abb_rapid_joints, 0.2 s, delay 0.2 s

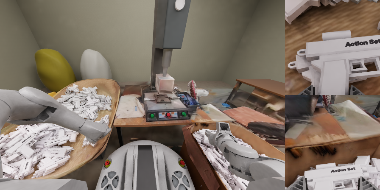R joints -109 -14 21 -154 38 -62 -41, 252 -453 83, 71 -46 -54, -39 -89 24, 64. L joints -13 44 143 -104 -160 -55 49, 340 429 -123, 31 51 -80, 85 -53 0, 42. Base. Camera -127 25 581, 87 -1 -49, -1 -100 1
T_ROB_R: MoveAbsJ [-109.4,-14.5,20.9,-154.3,38.4,-61.9,-41.1], vmax, fine, tool0;
T_ROB_R: g_MoveTo 64.5;
T_ROB_L: MoveAbsJ [-13.2,43.9,142.8,-103.6,-160.5,-54.6,48.5], vmax, fine, tool0;
T_ROB_L: g_MoveTo 42.2;
Set_base [0.0,0.0,0.0];

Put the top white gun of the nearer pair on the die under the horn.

T_ROB_R: g_MoveTo 65.5;
T_ROB_L: MoveAbsJ [-25.9,48.9,151.9,-115.0,-154.3,-50.9,50.4], vmax, fine, tool0;
T_ROB_L: g_MoveTo 0.0;
Set_base [-0.1,0.0,0.0];
